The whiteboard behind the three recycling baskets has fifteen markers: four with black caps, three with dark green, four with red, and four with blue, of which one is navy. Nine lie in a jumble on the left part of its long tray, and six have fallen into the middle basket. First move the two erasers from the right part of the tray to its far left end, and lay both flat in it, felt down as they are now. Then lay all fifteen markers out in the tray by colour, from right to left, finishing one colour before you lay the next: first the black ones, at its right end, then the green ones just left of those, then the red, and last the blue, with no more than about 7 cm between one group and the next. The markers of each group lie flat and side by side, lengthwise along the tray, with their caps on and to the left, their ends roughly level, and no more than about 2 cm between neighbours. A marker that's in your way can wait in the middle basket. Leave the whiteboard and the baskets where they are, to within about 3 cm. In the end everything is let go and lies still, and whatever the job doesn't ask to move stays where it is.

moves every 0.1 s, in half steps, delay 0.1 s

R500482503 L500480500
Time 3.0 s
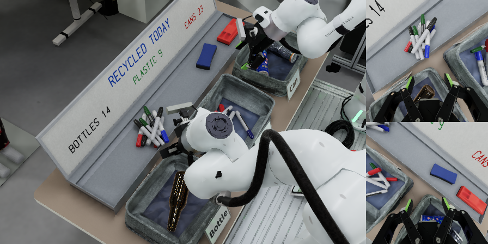C553 R557775528447585507485483597087e689665510 L500781432469587538587509549088e581666331

R501462508501498498500 L500458500
R508458548506488489500 L504424511498502499492
R514470584511478480500 L508408522498504499492
R515488618511470473500 L519434572494514498494
R513496621513466472500 L529472614493522497500
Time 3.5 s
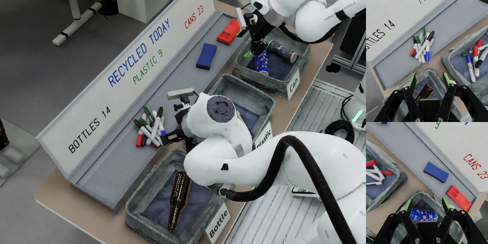C553 R560768544456590506469479593087e690665512 L501763437471587539589510545080e584666330

R513500627510466472495 L532502642492526494500
R514500629510466472495 L524502638494524495500
R515502625507464472495 L528496628494526495500
R513504627505464471500 L532496632495526493500
R515512628501464473500 L531500633495526493500
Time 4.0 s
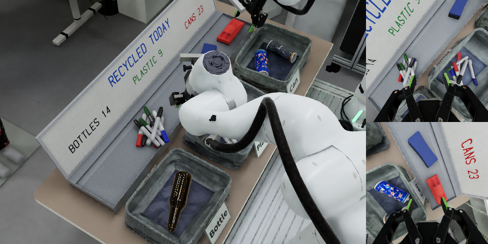C553 R565769577479598504437484576082e677666520 L511764473484591539597508521079e572668349

R513514627501462473500 L527500632497526495500
R510518611499466476500 L531500633497526495500
R509518597499472479500 L531502633498526493500
R504514568497480487500 L528512634499526494500
R502508548498486490500 L529518632499526494500
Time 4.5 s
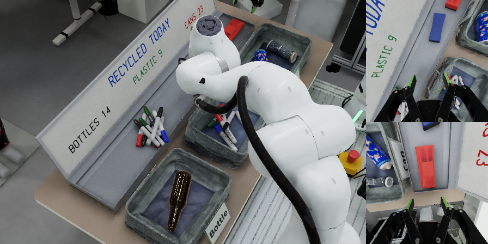C553 R569774605499600501416499554082e657672527 L519766510499592539600504495079e561682376

R501502518498492496500 L529532629499524494500
R498498506 L529536629501524496500
L524538617500522497500
L521536604500520497500
L515522574500516497500
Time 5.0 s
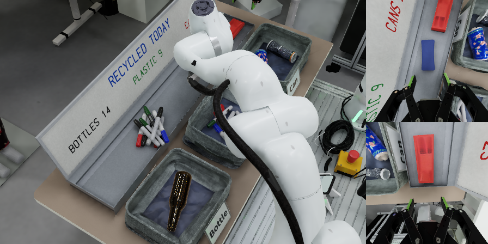C553 R569774607501600500415501552082e654674529 L526776536509592539597501477079e555701395

L508512550501510498500
L504502521
L502498507
hold
hold
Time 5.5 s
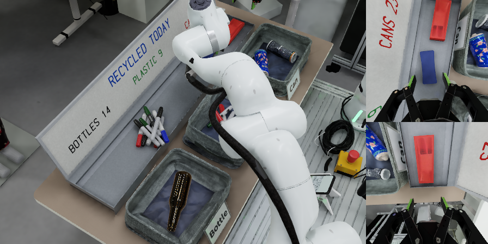C553 R569774607500600500415500552082e654673529 L527778543511592539596500472079e554715404

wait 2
L502514507
L501532514
L504546521
L502544523
L502530517
L501522514
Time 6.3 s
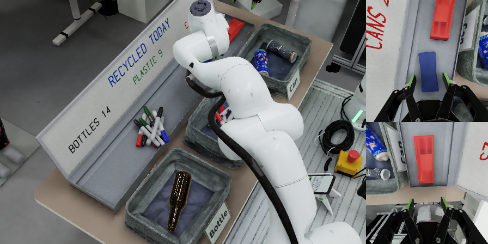C553 R569774607500600500415500552082e654673529 L528787546511592539596500472079e554720406

L502514507
L502506504
L499500502500500500460
L499500502500500500460
L499502502500500500460
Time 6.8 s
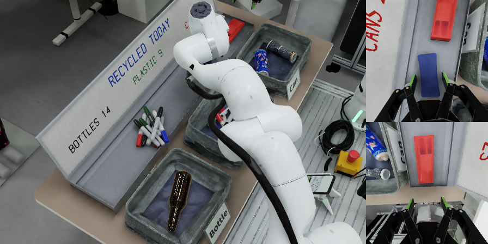C553 R569774607500600500415500552082e654673529 L528788547511592539596500472065e555724408

L500502503500500500460
L500502503500500500460
L502502501500502500460
L500486500500500500460
L500470500500500500460
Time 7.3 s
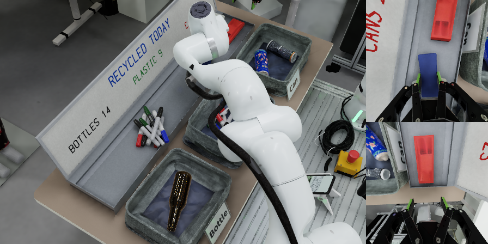C553 R569774607500600500415500552082e654673528 L528788548511592539596500472046e554722407

R491502485 L486452479495488496460
R483504471 L473446457489476494490
R467506445 L447456419483458489490
R462508433 L435468399479444485490
R461508427 L428476385477438487490
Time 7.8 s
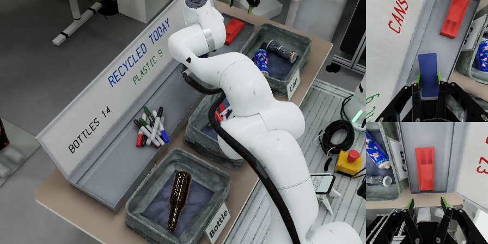C553 R562775596500600500414500552082e654673527 L518777533508595531600491502046e553711401

R463508431 L432472391478436490490
R474504453 L436476392481436492490
R481504469 L433480389481436492490
R493502489 L431488388481434495490
L432488391481434498490
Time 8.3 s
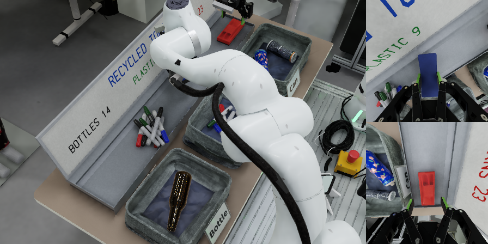C553 R556777584500600500414500552082e653673524 L499772504501599515578490561046e553694389

L432494393483436502490
R502500504 L432498391485436503490
R502500504 L430500389485434506490
L432500391487434507490
L432500391487434510490
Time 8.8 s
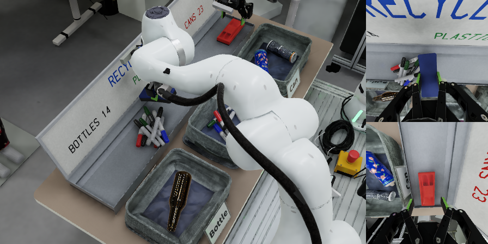C553 R556777585500600500415500552082e653673524 L479771476494600499528503596046e553687381

L432500391488434511490
L432506391489434514490
L432510393489434517490
L432520393491436518490
L431524395492436519490
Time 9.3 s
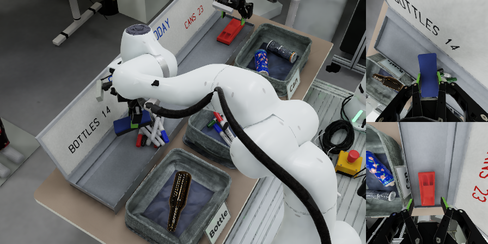C553 R556777585500600500415500552082e653673524 L460773447487597482465512593046e553683376

L429528394492438522490
L429528394493438525490
L438528408495444525490
L444526416495452522490
L460516442496466517490
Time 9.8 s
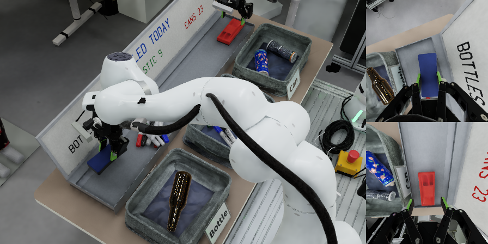C553 R556777585500600500415500552082e653673524 L443780421481593468420504560046e550684375

L473512460497478513490
L490504487501490506490
L498502496
hold
hold
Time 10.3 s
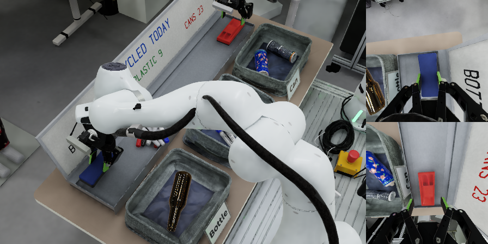C553 R556777585500600500415500552082e652673524 L439782416479591465414500552046e549685376

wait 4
R499518502 L501516498
R499536502 L501534498
R499552502 L501540498
R499552502 L500532500
R500538500 L500510500
R500528500 L500502500
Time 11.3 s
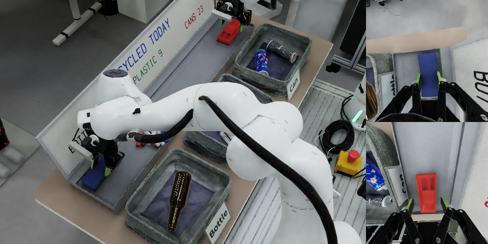C553 R556787585501600500415501552082e649675525 L440789415480591465414501552046e549686377

R498516499 L499500502500500500514
R498508499
R498504499499500502460 L500490500
R500502500499500502460 L498480499500500500496
R500502500499500502460 L501468498500500500488
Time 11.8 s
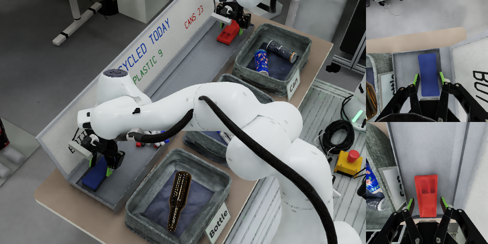C553 R556789585501600500415501552070e648675525 L440787416480592465414500552057e549686377

R500502500500500503460 L501464498499500502492
R498502499500500503460 L501468498
R500504500500500500460 L501470498
R500490500500500500460 L500484497
R500474500500500500460 L500494497
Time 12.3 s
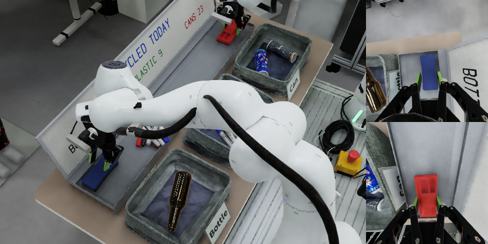C553 R556789585500600500415500552053e649675525 L440779416479591465414500551049e550684375

R489458481
R482450465
R459472430
R445492412
R435504399
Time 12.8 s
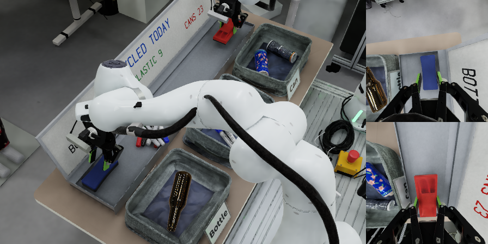C553 R548782572500600500414500552053e649674522 L440780416479591465414500552049e550684375

R436500402
R439496404
R437496403
R436498402
R434500403
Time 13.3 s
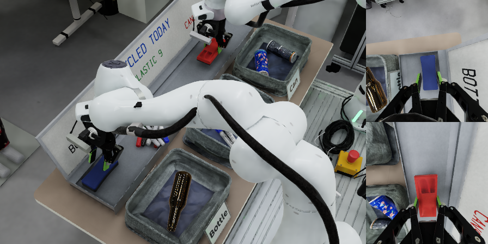C553 R531783545500600500415500552053e642678516 L440780415479591465414500552049e550684375

R434498403
R434498403
R436498402
R436498402
R443496415
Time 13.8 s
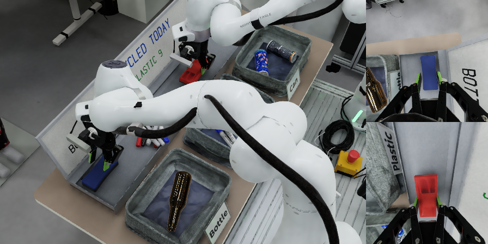C553 R513783515500600500415500552053e630687509 L440780415479591465414500552049e550684375

R448496427
R464496453
R472496467
R489494488
R497494497
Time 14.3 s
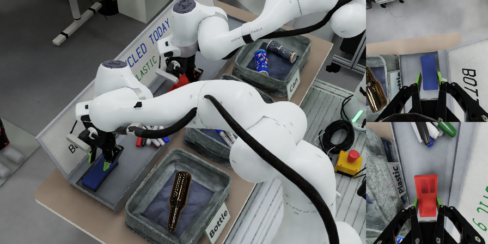C553 R506783505500600500415500552053e624694506 L440780415479591465414500552049e550684375

R502496504
R502496504
R502496504
R502496501
hold
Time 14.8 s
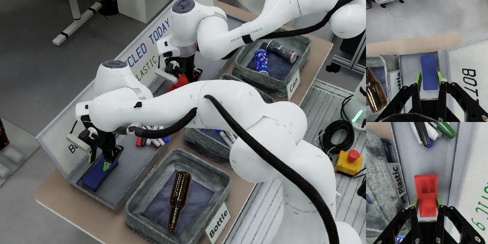C553 R506783505500600500415500552053e624694506 L440780415479591465414500552049e550684375

hold
hold
R500516500
R500532500
R497538500
R494530501
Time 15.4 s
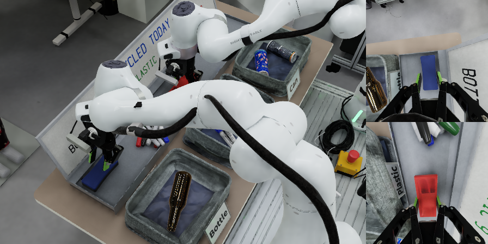C553 R506788505501600501415500552053e623694506 L440780415479591465414500552049e550684375

R497512500
R497504500
R497504500500500500514
R497504500500500500506
R497490500500500500506 L513498516503500500500
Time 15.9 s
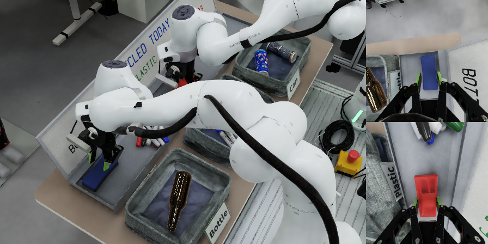C553 R506789505501600501415500552057e623695506 L440780415479591465414500552049e550684375

R497476500 L523496532504500498500
R504452495499500502500 L546492561508500493515
R511440493 L558492575509500492515
R540428476492496507500 L568490594511500493522
R566422460487494510500 L576490600511500493512
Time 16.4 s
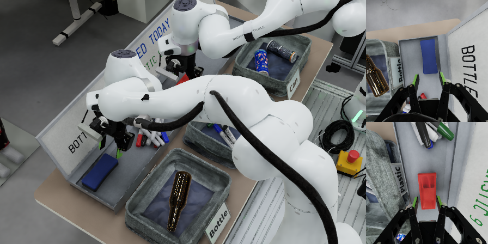C553 R508777503499600499414499551058e630688506 L451778431482594471415500552064e553683376

R595430443481494518491 L578492604512500492516
R603440439479492519491 L575494602512500492507
R608474433480492522481 L572500602512498492506
R611488433480492522489 L573502603510498490500
R609518432480492522480 L575500604510500490500
